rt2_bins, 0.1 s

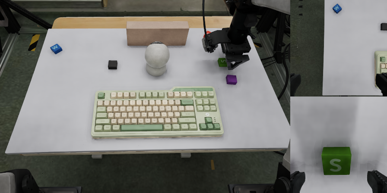R 442 -268 30, 1 -9 -100, 100 -1 1, 68. L 275 336 307, 49 1 -87, 1 -100 -1, 81. Camera -47 36 550, 54 -2 -84, -2 -100 1

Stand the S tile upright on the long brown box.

0 128 128 129 114 128 128 38 128 128 128 128 128 128 0
